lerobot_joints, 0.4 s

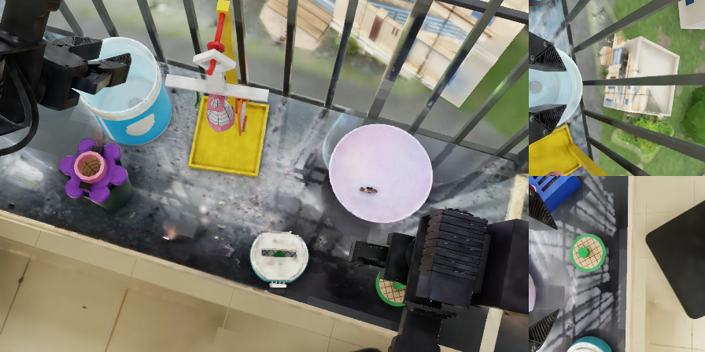R joints -16 -57 53 -139 57 3 92, 248 -165 86, 13 -4 -99, 45 89 2, 87. L joints -45 35 -31 -99 34 73 -20, 592 156 179, 48 -41 -77, -65 -76 0, 39. Camera 174 34 891, 28 -6 -96, -21 -98 0
{"right_j1.pos": -16.3, "right_j2.pos": -57.1, "right_j3.pos": 52.8, "right_j4.pos": -138.7, "right_j5.pos": 57.2, "right_j6.pos": 2.8, "right_j7.pos": 92.1, "right_grip.pos": 85, "left_j1.pos": -44.8, "left_j2.pos": 35.2, "left_j3.pos": -31.1, "left_j4.pos": -99.3, "left_j5.pos": 34.2, "left_j6.pos": 72.9, "left_j7.pos": -19.7, "left_grip.pos": 38}

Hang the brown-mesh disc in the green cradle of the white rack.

{"right_j1.pos": -18.4, "right_j2.pos": -60.5, "right_j3.pos": 53.9, "right_j4.pos": -138.1, "right_j5.pos": 50.0, "right_j6.pos": 4.2, "right_j7.pos": 89.5, "right_grip.pos": 85, "left_j1.pos": -44.8, "left_j2.pos": 35.2, "left_j3.pos": -31.1, "left_j4.pos": -99.3, "left_j5.pos": 34.2, "left_j6.pos": 72.9, "left_j7.pos": -19.7, "left_grip.pos": 38}
